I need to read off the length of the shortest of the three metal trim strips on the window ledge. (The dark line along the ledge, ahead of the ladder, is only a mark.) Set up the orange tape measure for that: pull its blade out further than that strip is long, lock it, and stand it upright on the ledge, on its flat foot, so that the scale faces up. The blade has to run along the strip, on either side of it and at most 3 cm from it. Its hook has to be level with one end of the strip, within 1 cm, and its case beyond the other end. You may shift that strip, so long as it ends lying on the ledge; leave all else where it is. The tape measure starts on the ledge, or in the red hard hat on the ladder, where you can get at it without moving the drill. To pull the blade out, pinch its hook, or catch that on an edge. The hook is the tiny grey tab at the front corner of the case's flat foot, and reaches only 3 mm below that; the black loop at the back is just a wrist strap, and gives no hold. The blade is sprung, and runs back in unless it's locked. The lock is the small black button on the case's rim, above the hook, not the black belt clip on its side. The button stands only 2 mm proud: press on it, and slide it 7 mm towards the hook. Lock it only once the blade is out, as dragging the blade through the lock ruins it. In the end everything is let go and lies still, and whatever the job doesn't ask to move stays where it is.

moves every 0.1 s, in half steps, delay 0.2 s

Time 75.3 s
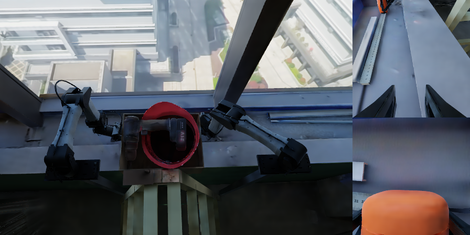C566 R542832378488589545599511505076 L433811358588547491490500400035

hold
hold
hold
hold
hold
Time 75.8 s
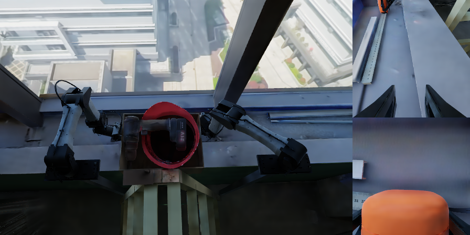C566 R542832378488589544599511505076 L433811358588547491490500400035

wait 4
R500498500
R502500501501502498500
R504500501
R505500503503504499500
R507500504
R506500502
R506500502501504498523
R506500502501504498523
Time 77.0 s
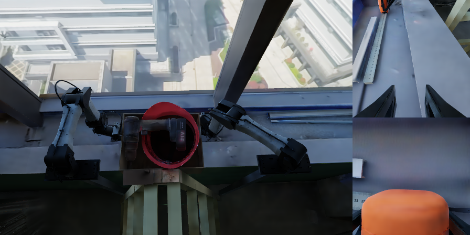C566 R542832377488589543599511505076 L433811358588547491490500400035

R500498507503504499512
R496496509503504502500
R498496511503504502500
R496496509
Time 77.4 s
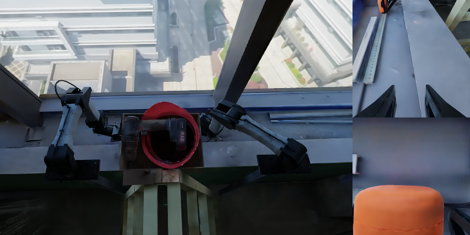C566 R543833376490590542599510504097 L433811358588547491490500400035

R489484512505502503500
R483470515507502504500
R487456506505500503500
R489446498
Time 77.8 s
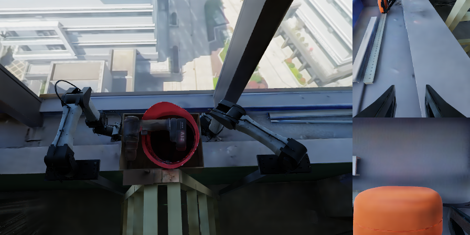C566 R543832376490590543599510503097 L433811358588547491490500400035

R489438491
R489436483
R493430474
R496424471
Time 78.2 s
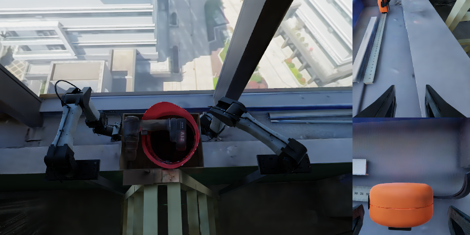C566 R544824374490589544599510502097 L433811358588547491490500400035

R499422466
R501420462
R503438466502500501500
R504456472500500500500
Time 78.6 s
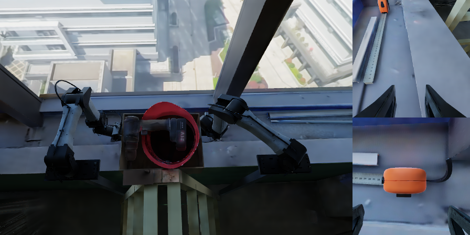C566 R545812368490589544599510503097 L433811358588547491490500400035

R500476486
R496486495
R492490502
R491488503
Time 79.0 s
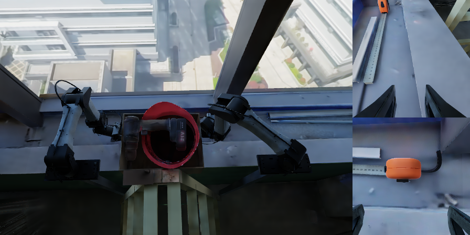C566 R547808364491590543600509502097 L433811358588547491490500400035

R491488503
R492490502
R491490503
R494494501
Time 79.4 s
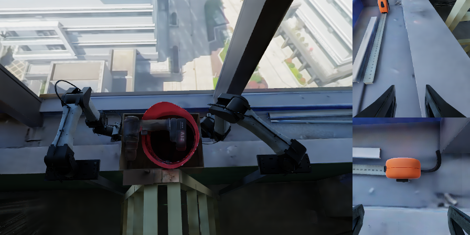C566 R547808365490589544599510502097 L433811358588547491490500400035

hold
hold
hold
hold
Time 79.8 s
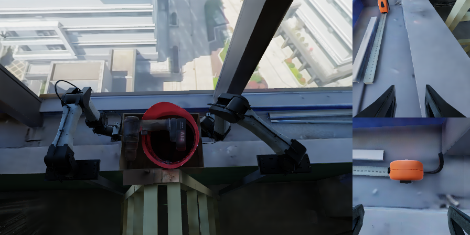C566 R546807365490589544599510503097 L433811358588547491490500400035

hold
hold
hold
hold
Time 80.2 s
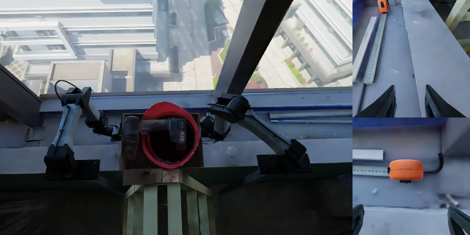C566 R546807365490589544599510503097 L433811358588547491490500400035

hold
hold
hold
hold
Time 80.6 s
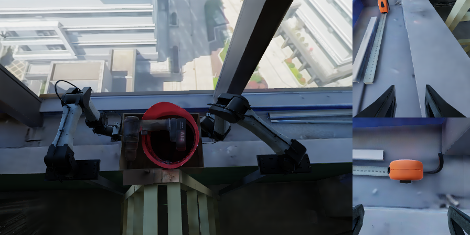C566 R546807365489589544599510503097 L433811358588547491490500400035

hold
hold
hold
hold
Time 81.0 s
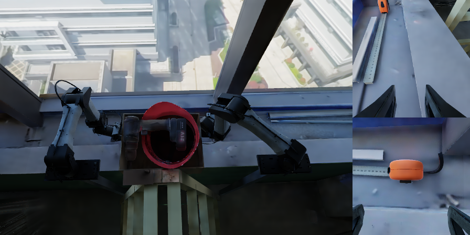C566 R546807365489589544599510503097 L433811358588547491490500400035

done
